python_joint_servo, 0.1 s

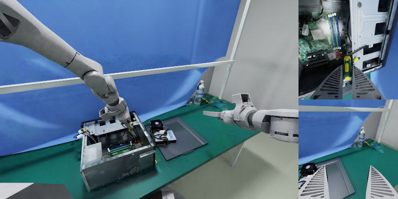R joints -93 -28 28 -141 63 -74 -24, 316 -349 288, 88 2 -47, 1 -100 -2, 119. L joints -44 28 155 -106 93 -20 5, 344 134 183, 39 -22 -89, 90 29 33, 26. Base. Camera -243 24 655, 89 0 -45, -1 -100 0
right.servo_j([-1.627, -0.493, 0.488, -2.458, 1.097, -1.285, -0.420])
right.gripper.move(0.119)
left.servo_j([-0.770, 0.492, 2.697, -1.851, 1.627, -0.343, 0.081])
left.gripper.move(0.026)
base.move(0.000, 0.000, 0.000)

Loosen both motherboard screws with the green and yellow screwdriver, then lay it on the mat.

left.servo_j([-0.764, 0.492, 2.697, -1.852, 1.629, -0.339, 0.076])
left.gripper.move(0.000)
